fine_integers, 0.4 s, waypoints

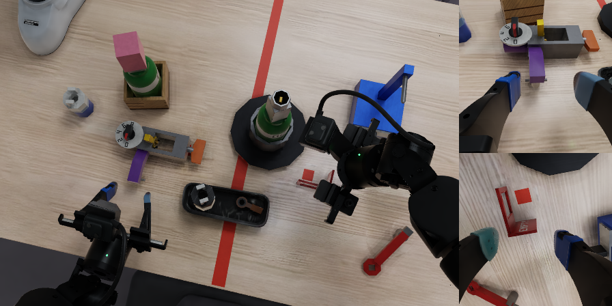R 273 -128 69, 5 13 -99, 96 -27 1, 55. L 182 185 64, 89 -4 -44, -4 -100 1, 46. Camera 128 11 821, 19 4 -98, 19 -98 0
27350,-12839,6923,-24366,-18512,-1873,5476,18222,18494,6414,26436,-423,16392,4564

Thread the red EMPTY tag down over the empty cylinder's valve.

27005,-13313,3766,-24331,-18085,-2133,4876,18218,18505,6388,26434,-423,16386,4580
